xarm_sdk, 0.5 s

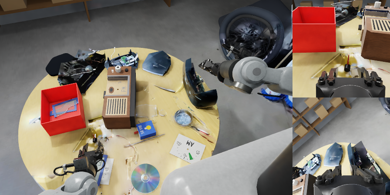R 543 -251 256, 78 -3 -62, -41 -78 -47, 23. L 457 279 39, 82 -16 -55, -15 -99 6, 52. Camera -6 195 891, 58 -20 -79, -33 -94 0
right.set_servo_cartesian([543.1, -251.4, 256.0, -142.7, -38.7, -53.0])
right.set_gripper_position(223)
left.set_servo_cartesian([457.3, 279.0, 39.2, 173.5, -56.1, -3.0])
left.set_gripper_position(493)

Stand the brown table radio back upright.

right.set_servo_cartesian([543.0, -251.4, 255.9, -142.7, -38.7, -53.0])
right.set_gripper_position(232)
left.set_servo_cartesian([431.4, 266.2, 60.1, 170.8, -51.0, 0.4])
left.set_gripper_position(496)
